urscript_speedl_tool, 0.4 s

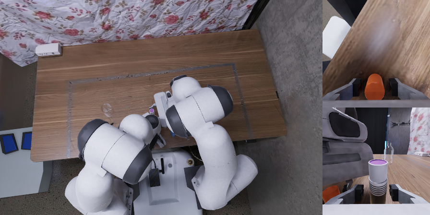R -51 1147 314, -92 30 -24, -25 1 97, 46. L -48 1179 208, -1 100 0, -59 -1 81, 46. Camera 1195, 0 96 29, 100 0 0

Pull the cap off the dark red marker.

speedl(in_tool([0.002, 0.002, -0.004, 0.00, 0.00, 0.00]), a=5) # right
rq_move(108) # right
speedl(in_tool([0.003, 0.001, -0.006, 0.00, 0.00, 0.00]), a=5) # left
rq_move(108) # left
